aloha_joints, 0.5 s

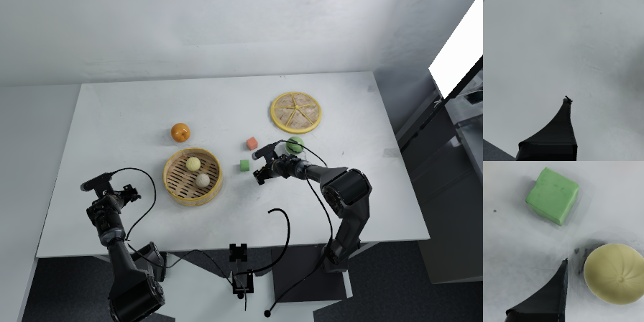R joints 31 103 -49 -1 15 1, 326 -110 27, 36 21 -91, 50 -86 0, 88. L joints 31 50 -31 -5 43 5, 195 401 151, 47 24 -85, 45 -89 0, 75. Camera -163 -1 1053, 46 -1 -89, -5 -100 -1
[0.536, 0.870, -0.544, -0.083, 0.747, 0.095, 0.75, 0.538, 1.790, -0.851, -0.010, 0.270, 0.012, 0.88]

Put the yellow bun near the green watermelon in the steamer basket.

[0.536, 0.870, -0.544, -0.083, 0.747, 0.095, 0.76, 0.540, 1.814, -0.852, -0.014, 0.259, 0.013, 0.84]
